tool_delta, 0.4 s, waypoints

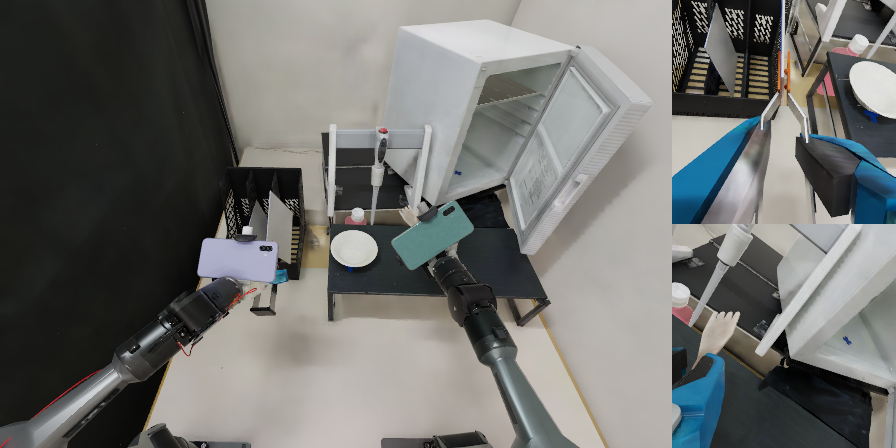R 220 590 537, -7 34 94, 81 -53 25, 13. L -155 629 433, 21 61 76, 97 -24 -8, 37. Camera 885, 1 72 69, 100 -2 0

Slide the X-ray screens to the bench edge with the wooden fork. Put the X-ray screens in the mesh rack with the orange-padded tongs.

R536384526524511547487 L546471618511471499463
